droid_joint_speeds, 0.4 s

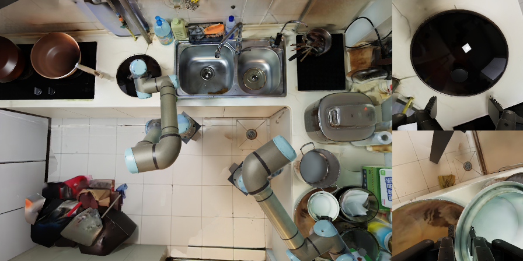R joints -16 -105 111 -87 -78 -39, 87 -635 259, 25 11 -96, 89 36 27, 20. L joints 139 -114 136 -133 -71 -42, 76 688 211, -3 48 -88, -100 -9 -1, 72. Camera 18 -5 1530, 1 12 -99, 65 -76 -9

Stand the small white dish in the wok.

[0.38, -0.20, -0.21, 0.42, 0.00, 0.03, 0.99, 0.00, 0.00, 0.00, 0.00, 0.00, 0.00, 0.18]
